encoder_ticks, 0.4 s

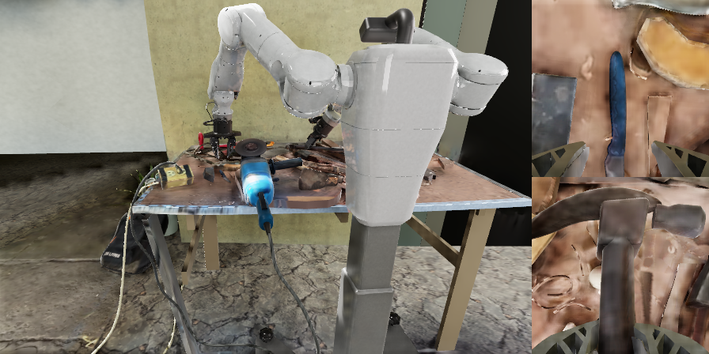R joints -152 96 109 -74 144 7 16, 568 59 91, 38 47 -80, 77 -64 -1, 20. L joints 136 60 -81 -78 -160 38 -2, 468 443 88, 17 4 -98, 27 -96 0, 37. Camera -701 355 402, 94 -7 -33, -8 -100 0
315,3135,3288,1209,3682,2122,2231,20,3598,2729,1130,1158,232,2485,2026,37

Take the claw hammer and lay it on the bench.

412,3101,3249,1138,3556,2044,2401,0,3598,2729,1130,1158,232,2485,2026,38
